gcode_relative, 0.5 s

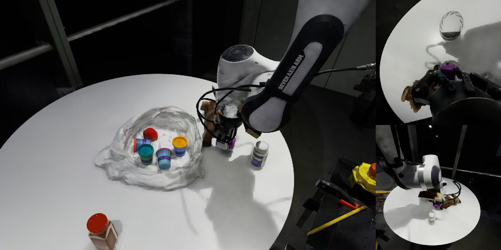R 512 -73 43, 4 -17 -99, -16 97 -17, 48. Camera 254 444 608, 49 -58 -65, -77 -64 0

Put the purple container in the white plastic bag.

G91 G1 X58.2 Y41.9 Z49.0 A3.1 B0.7 C-4.8 S7.7
